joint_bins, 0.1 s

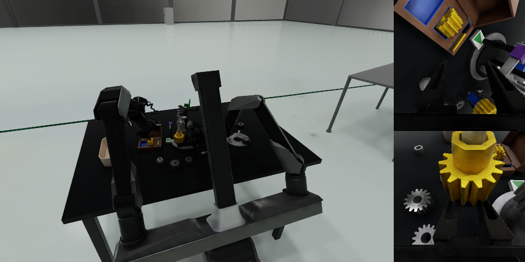R joints 47 114 -54 -51 21 -31, 323 80 77, 26 92 -30, 96 -26 2, 22. L joints -17 88 -68 13 -7 -50, 402 203 107, 43 -34 -84, 45 -72 53, 51. Camera -512 246 680, 81 -25 -53, -29 -96 0

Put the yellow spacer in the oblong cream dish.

128 128 128 128 128 128 0 127 124 137 118 126 138 138
